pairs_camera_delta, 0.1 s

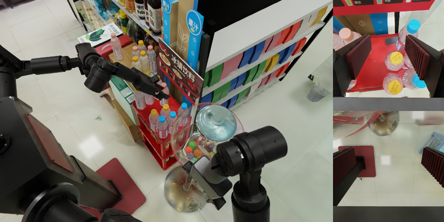R 109 257 643, 0 49 87, 64 67 -38, 86. L -12 -87 920, 50 17 85, 50 74 -45, 49. Camera 1038, -1 -51 -86

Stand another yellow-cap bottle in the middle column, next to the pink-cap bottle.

L: position x=+0 y=+0 z=+0 rotation rx=+0.0 ry=-0.1 rz=-0.1 grip=+1
